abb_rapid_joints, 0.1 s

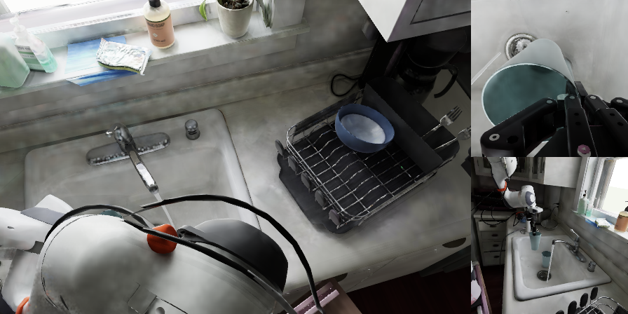R joints -3 4 30 -135 -22 138 64, 471 200 110, 12 -18 -98, 34 93 -13, 4. Camera 53 27 993, 41 -27 -87, -55 -83 0
MoveAbsJ [-3.3,3.6,30.3,-134.9,-22.1,138.1,63.9], vmax, fine, tool0;
g_MoveTo 4.1;

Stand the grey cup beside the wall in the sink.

MoveAbsJ [-0.9,16.9,27.3,-132.8,-34.7,145.9,74.8], vmax, fine, tool0;
g_MoveTo 0.0;
